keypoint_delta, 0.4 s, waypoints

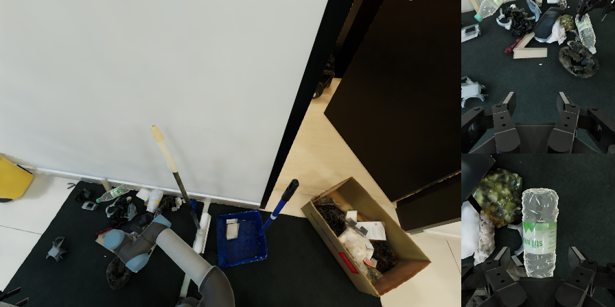R -510 1102 120, 0 100 0, 91 0 -41, 76. L -875 902 -77, 28 83 47, 86 0 -51, 55. Camera 1198, -3 83 55, 100 3 0

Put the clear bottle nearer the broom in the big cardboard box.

R499563499497501502505501498 L500500500
